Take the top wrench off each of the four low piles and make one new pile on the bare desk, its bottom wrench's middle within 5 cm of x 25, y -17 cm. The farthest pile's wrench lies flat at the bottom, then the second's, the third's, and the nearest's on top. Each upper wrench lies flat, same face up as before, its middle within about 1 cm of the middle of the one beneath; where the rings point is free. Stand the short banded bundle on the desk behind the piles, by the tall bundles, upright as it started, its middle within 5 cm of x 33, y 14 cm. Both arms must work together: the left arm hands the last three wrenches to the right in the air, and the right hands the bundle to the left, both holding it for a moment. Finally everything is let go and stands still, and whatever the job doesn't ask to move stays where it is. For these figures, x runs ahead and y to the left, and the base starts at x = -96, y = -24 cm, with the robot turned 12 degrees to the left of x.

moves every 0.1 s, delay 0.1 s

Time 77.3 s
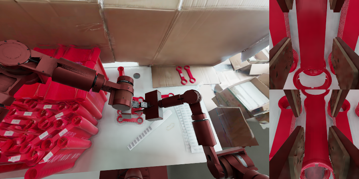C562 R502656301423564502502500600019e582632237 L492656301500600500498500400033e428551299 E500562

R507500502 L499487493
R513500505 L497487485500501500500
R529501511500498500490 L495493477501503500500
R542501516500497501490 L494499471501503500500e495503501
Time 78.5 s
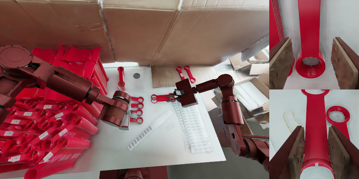C562 R551660320423563494492500600019e608626254 L490660289500600500495500400033e426556299 E500562

R502508501
R501502500
hold
hold
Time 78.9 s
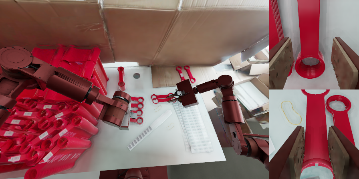C562 R551662320423563492490500600019e608625256 L490661289500600500495500400033e426558299 E500562

R499501508 L499508501
R498501516 L497515503
R498504520500501499490 L497515502
R498507522 L498512501
R498508513 L499506500499500500493
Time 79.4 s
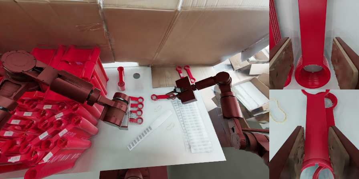C562 R550664327423564493491500600019e607623260 L489666290500600501495500400033e425561299 E500562

R499509504 L500501500499500500493e496510499
R500506501 Le497509499
hold
hold
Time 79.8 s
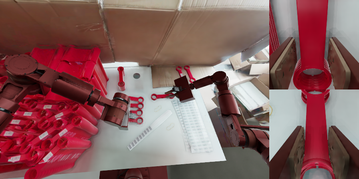C562 R550666329423564493491500600019e607622262 L489666290500600500495500400026e425563298 E500562

hold
R500500500500500499515 L500500500500500500473
R500500500500500499515 L500500500500500500473
R500501500500500500506 L500500500500500500481
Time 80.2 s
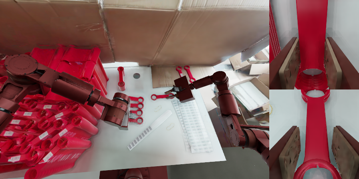C562 R550667328424564493491501600035e607622262 L489666290500600500495500400019e425563298 E500562

L500500500501500500481
L500500500500500500481
hold
R501494500 L500495500
